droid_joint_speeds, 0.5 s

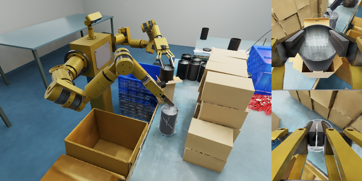R joints 10 34 35 -71 83 94 -6, 635 -379 198, 53 37 -76, 57 -82 0, 2. L joints -9 95 -34 -66 -58 73 -24, 563 -102 263, 47 -70 -53, -84 -54 -3, 52. Camera 695 -1071 736, -28 78 -56, 94 34 0

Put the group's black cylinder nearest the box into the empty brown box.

[0.00, 0.00, 0.00, 0.00, 0.00, 0.00, 0.00, 0.96, 0.11, -0.07, 0.11, -0.13, 0.04, -0.07, -0.09, 0.00]
